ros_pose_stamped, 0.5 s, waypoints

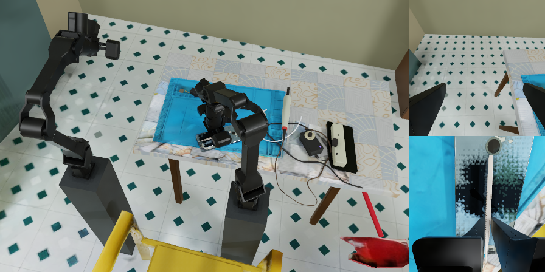R 226 -134 33, -1 -1 -100, -83 -55 2, 5. L 354 298 282, 77 0 -64, -1 -100 -1, 86. Camera -535 -261 1148, 56 12 -82, 20 -98 0
right_pose: {position: {x: 0.2264, y: -0.1341, z: 0.0327}, orientation: {x: 0.881, y: -0.473, z: -0.003, w: 0.009}}
right_gripper: {position: 0.0054}
left_pose: {position: {x: 0.3542, y: 0.2980, z: 0.2816}, orientation: {x: -0.906, y: 0.006, z: -0.423, w: 0.000}}
left_gripper: {position: 0.0860}

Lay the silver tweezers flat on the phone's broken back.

right_pose: {position: {x: 0.2255, y: -0.1331, z: 0.0286}, orientation: {x: 0.881, y: -0.473, z: -0.001, w: 0.011}}
right_gripper: {position: 0.0000}
left_pose: {position: {x: 0.3542, y: 0.2981, z: 0.2817}, orientation: {x: -0.906, y: 0.006, z: -0.422, w: 0.000}}
